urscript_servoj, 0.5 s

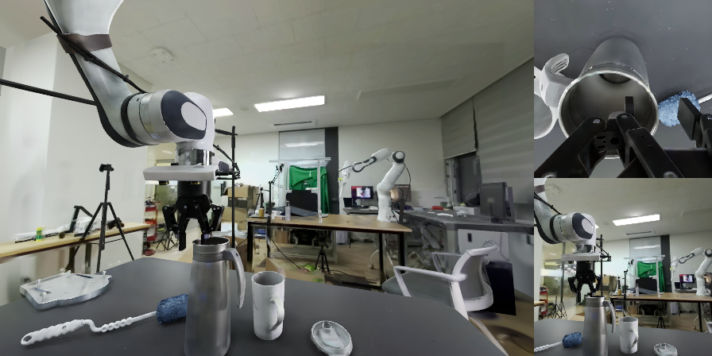R joints -11 7 18 -132 -3 139 -15, 520 60 221, 0 -1 -100, -39 92 -1, 46. Camera 190 -279 344, 91 42 8, 42 -91 1
servoj([-0.1920, 0.1248, 0.3105, -2.3021, -0.0596, 2.4278, -0.2578])
rq_move(123)

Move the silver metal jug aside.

servoj([-0.1900, 0.1376, 0.3083, -2.2928, -0.0939, 2.4280, -0.2227])
rq_move(126)
